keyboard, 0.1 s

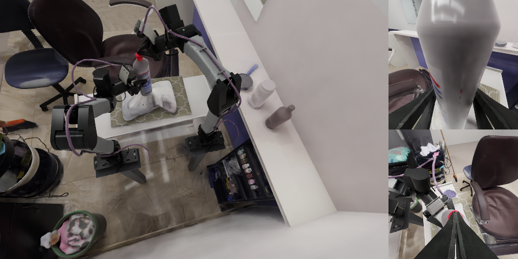R -159 535 563, -87 50 4, 6 1 100, 0. L -178 681 551, 72 16 67, 68 -2 -73, 53. Camera 888, 11 91 39, 99 -12 0

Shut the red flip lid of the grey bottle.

R> f2 L> d1 r1 x40
